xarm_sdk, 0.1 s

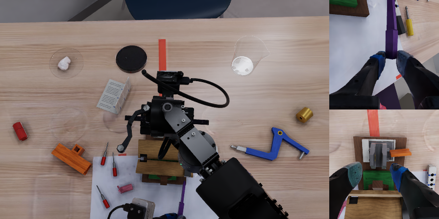R 351 -10 91, 25 -2 -97, -9 -100 -1, 37. L 147 -30 59, 52 -66 -54, -29 -73 62, 14. Camera 125 2 814, 33 -1 -94, -3 -100 0
right.set_servo_cartesian([351.3, -9.8, 91.1, -179.7, -14.5, -5.0])
right.set_gripper_position(333)
left.set_servo_cartesian([147.1, -29.5, 58.8, 130.9, -35.3, 11.8])
left.set_gripper_position(125)

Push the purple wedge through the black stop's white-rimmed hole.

right.set_servo_cartesian([351.3, -10.0, 91.1, -179.7, -14.5, -5.0])
right.set_gripper_position(342)
left.set_servo_cartesian([155.4, -35.2, 48.9, 130.1, -30.4, 14.8])
left.set_gripper_position(0)
